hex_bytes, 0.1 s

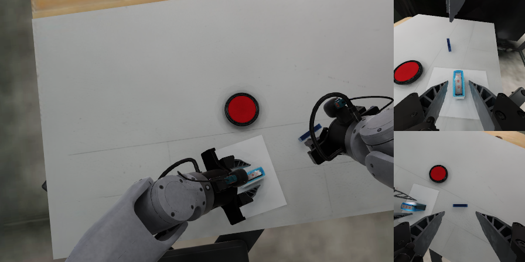R 234 1039 196, -20 94 28, 82 0 57, 62. L 101 1109 117, 65 70 28, 40 0 -92, 41. Camera 1141, 0 98 19, 100 0 0

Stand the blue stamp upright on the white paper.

80080080080080080035D83380077380080080076A
